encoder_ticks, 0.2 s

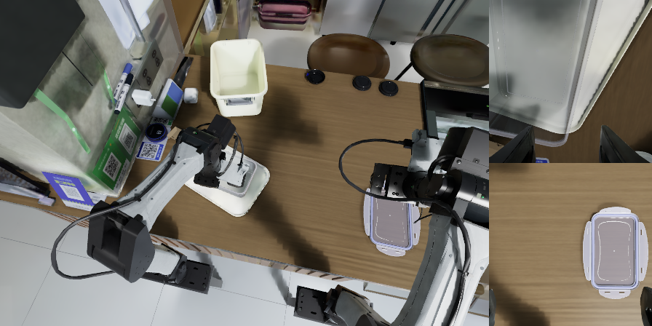R joints -12 76 99 -85 -7 -12, 270 -268 315, 47 2 -89, 3 -100 0, 98. L joints -15 87 69 -67 -7 76, 276 178 134, 13 10 -99, -99 1 -13, 45. Camera -11 -10 873, 42 13 -90, 22 -98 -4
1910,2917,3169,1080,1972,1910,98,1876,3035,2836,1286,1965,2907,45

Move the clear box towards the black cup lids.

1910,2917,3169,1080,1972,1910,98,1857,3052,2827,1301,1955,2962,44
